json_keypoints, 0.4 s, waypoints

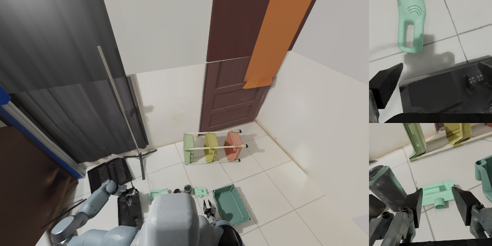R 330 -250 141, 94 8 -34, -1 -97 -26, 42. L 366 334 202, 0 -51 -86, -100 0 0, 97. Camera -81 -24 1550, 70 -5 -72, -6 -100 1
{"right": {"points": [217.0, -259.8, 181.5, 330.0, -220.7, 148.8, 329.2, -280.3, 133.1]}, "left": {"points": [365.9, 395.3, 304.9, 307.3, 334.0, 201.7, 424.7, 333.6, 202.0]}}

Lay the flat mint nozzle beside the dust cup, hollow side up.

{"done": true}
